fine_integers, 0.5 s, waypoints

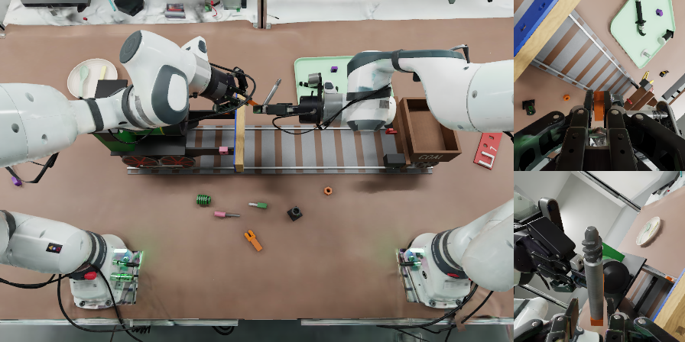R 369 22 302, 9 99 -12, 54 -15 -83, 32. L 395 57 315, 19 -58 -79, 67 -51 54, 12. Camera -92 21 1039, 35 1 -94, 0 -100 -1
36920,2242,30158,-16697,-4174,-5041,3203,39487,5652,31524,22846,9806,-779,1154

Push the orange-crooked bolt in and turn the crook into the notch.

37297,1578,30091,-16743,-4026,-5173,4008,39460,5682,31652,22845,9809,-778,41
